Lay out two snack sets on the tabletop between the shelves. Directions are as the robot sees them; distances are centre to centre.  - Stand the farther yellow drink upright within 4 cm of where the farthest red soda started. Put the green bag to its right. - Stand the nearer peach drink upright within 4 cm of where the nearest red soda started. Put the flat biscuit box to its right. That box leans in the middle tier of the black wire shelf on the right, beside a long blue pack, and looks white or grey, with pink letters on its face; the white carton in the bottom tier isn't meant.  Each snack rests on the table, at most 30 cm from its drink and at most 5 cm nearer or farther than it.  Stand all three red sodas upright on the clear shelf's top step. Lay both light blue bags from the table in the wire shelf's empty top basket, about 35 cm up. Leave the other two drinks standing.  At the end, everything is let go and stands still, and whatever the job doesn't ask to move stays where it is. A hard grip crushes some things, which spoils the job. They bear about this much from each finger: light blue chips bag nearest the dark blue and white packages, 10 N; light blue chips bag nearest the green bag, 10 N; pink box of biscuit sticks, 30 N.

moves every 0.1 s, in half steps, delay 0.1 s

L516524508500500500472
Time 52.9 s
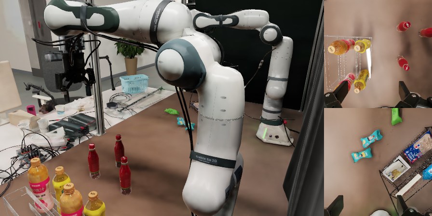C521 R557585660517598496547496588088e656527619 L422577462502600494560503580088e518528400

L533548516502500501472
L534546516502500501473
L549554517502498501489
L560556517
L565558519505496504500
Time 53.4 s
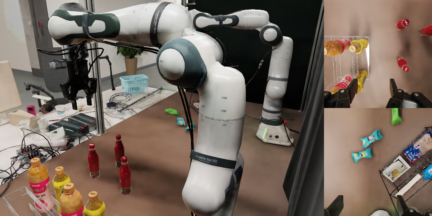C521 R557585660517598496547496588088e656527619 L425587465503600493561504579060e520527399

L572564519505496504500
L574568518508496503500
L572568517508496503500
L571570516508496503500
L571570516506496502500
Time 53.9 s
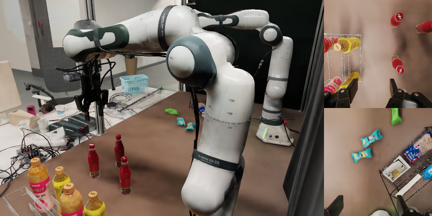C521 R557585660517598496547496588088e656527619 L435600469502600494562503579060e525526397

L568568518506496502500
L568570518506496502500
L565570519508494503500
L564568516508494503500
L562568516506496502500
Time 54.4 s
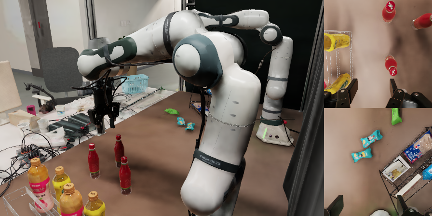C521 R557585660517598496547496588088e656527619 L444616473502600496562502579060e529525395

L560570515506496502500
L558566516506496502500
L554568515508494503500
L548564513506494502500
L543558511506494502500
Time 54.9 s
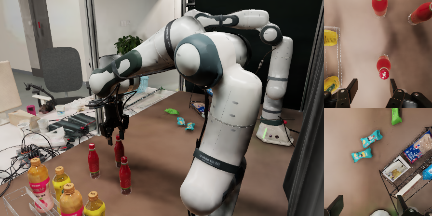C521 R557585660517598496547496588088e656527619 L452631476501600497562502579060e530525395

L537548509506496502500
L526530509506496500500
L520524509504496499500
L514520509504496499500
L513522511504496499500
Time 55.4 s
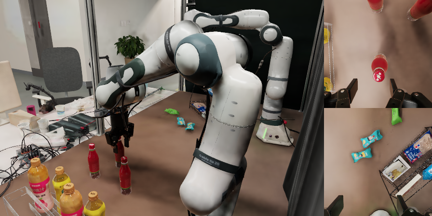C521 R557585660517598496547496588088e656527619 L455638476500600498562501579060e530525396

L513524511504496499500
L513524511
L512522513
L512522513
L512518513
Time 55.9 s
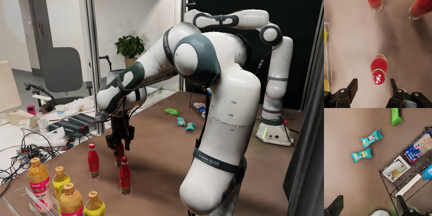C521 R557585660517598496547496588088e656527619 L456642476500600499562501579060e530525396

L511514512
L511508512502494501500
L511504512502494501500
L509500512
L509500512
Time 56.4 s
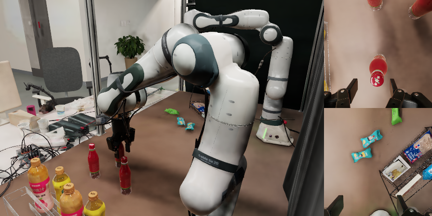C521 R557585660517598496547496588088e656527619 L456644477500600499561501579060e529526397

L507500509
L507500509
L507500509
L507500509
L507500509
L507500509
L504500506
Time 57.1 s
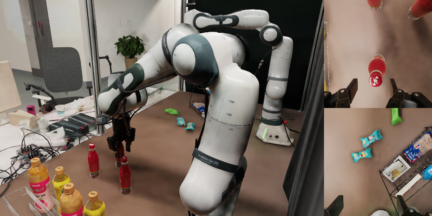C521 R557585660517598496547496588088e656527619 L457644478500600499560501580060e529526397

L503500503
hold
hold
L503526499
L503550497
L503558497
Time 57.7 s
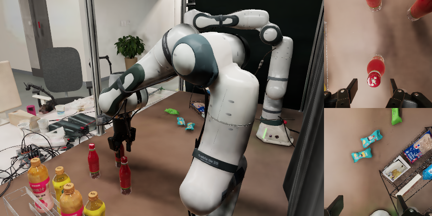C521 R557585660517598496547496588088e656527619 L457645478499600500560501580060e528526398

L503556499
L500534500501500498495
L497516501500500500495
L496504501500500500490
L496498499500500500495
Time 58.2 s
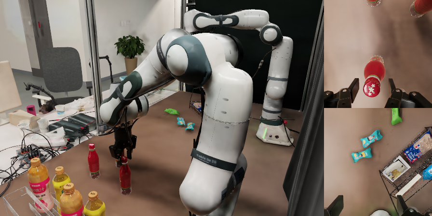C521 R557585660517598496547496588088e656527619 L458653478500600500560500580055e526526400

L496498499500500500490
L496498499500500500495
L496498499500500500490
L496498499500500500495
L496498499500500500460
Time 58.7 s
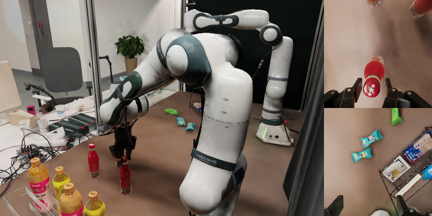C521 R557585660517598496547496588088e656527619 L458653478500600500560500580040e526526400

L496498499500500500460
L496498499500500500461
L496498499500500500473
L496498499500500500473
L498498499500502500473
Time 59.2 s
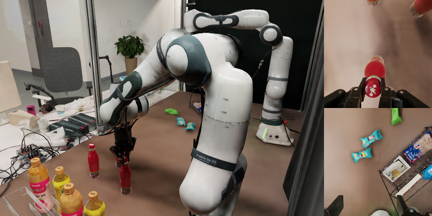C521 R557585660517598496547496588088e656527619 L458653478500600500560500580027e526526399

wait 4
L496476499
L496452499
L486424478
L477400456
L465390430
L458388415
L456396408
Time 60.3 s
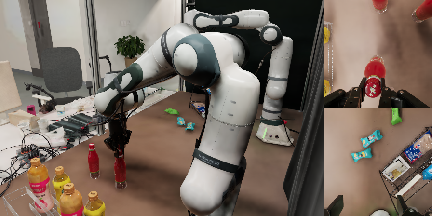C521 R557585660517598496547496588088e656527619 L451638471499600499560501580027e530525395

L456402408501504498490
L455410412501506498490
L452412415501506498490
L449414416499506497490
L445416415
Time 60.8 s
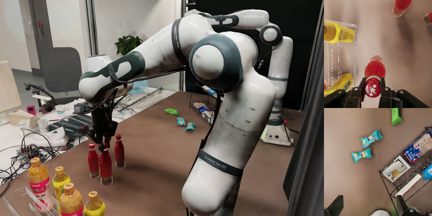C521 R557585660517598496547496588088e656527619 L440622455500600501560500580027e536525388

L442418414
L438420412498506499490
L433422408496506499490
L431424408496506501490
L431434414494506500490
